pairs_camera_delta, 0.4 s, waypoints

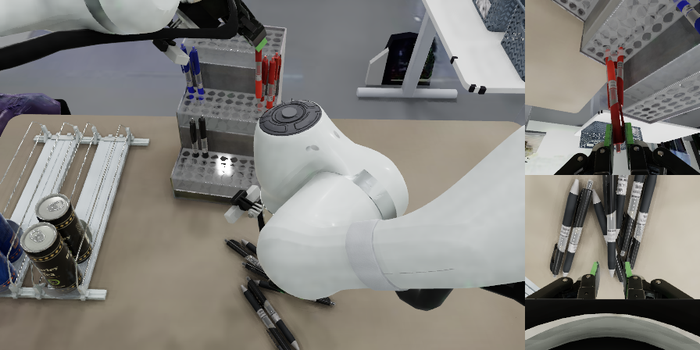R 65 173 728, 9 70 71, 54 -64 55, 28. L -9 -221 742, 46 27 85, -58 -63 52, 15. Camera 719, 2 -65 -76

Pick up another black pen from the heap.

R: position x=+0 y=+1 z=+2 rotation rx=+0.2 ry=+0.0 rz=-0.2 grip=-1 | L: position x=+1 y=-1 z=+1 grip=-15
